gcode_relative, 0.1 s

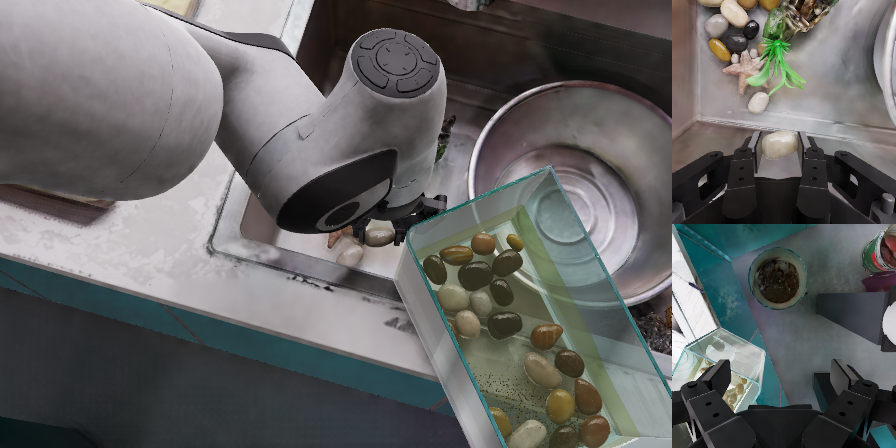R 333 -306 500, -1 -1 -100, -100 0 1, 85. L 540 37 147, -8 -8 -99, 49 -87 3, 32. Camera 297 -77 1031, 24 17 -96, 59 -81 0

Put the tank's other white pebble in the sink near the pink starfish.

T2 G91 G1 X1.9 Y-4.8 Z-21.7 A0.2 B-0.1 C0.1 S0.1
